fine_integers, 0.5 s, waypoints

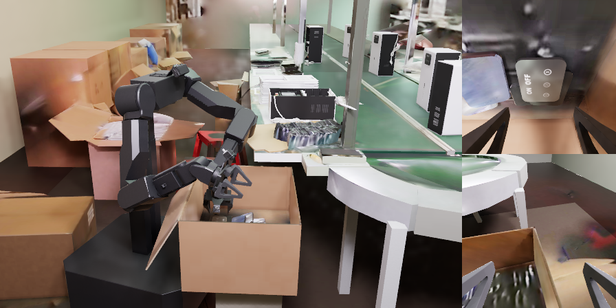R 488 -346 25, 94 2 -34, 2 -100 1, 99. L 291 -79 -221, -10 27 -96, -96 -28 2, 74. Camera 902 -1604 631, -32 88 -34, 94 34 0
48809,-34620,2472,-25661,-326,-18053,9919,29089,-7906,-22133,-23676,17730,3606,7363

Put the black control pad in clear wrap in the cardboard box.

48806,-34592,2464,-25668,-327,-18041,9919,29221,-7782,-3222,-24455,18773,1594,7426
